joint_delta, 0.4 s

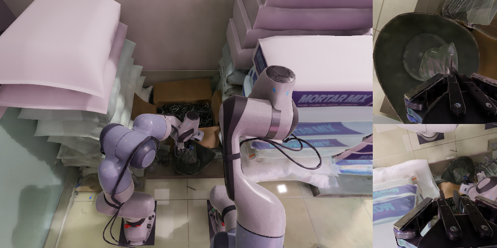R joints -16 -54 6 -113 6 66 1, 203 -242 721, 9 -1 -100, 17 99 0, 24. L joints -7 14 -28 -134 14 140 19, 399 -27 200, -6 10 -99, 91 41 -1, 2. Camera -176 0 1379, 54 -3 -84, -2 -100 2

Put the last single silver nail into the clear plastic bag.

R500500500500500500500501 L496537512521530515476498
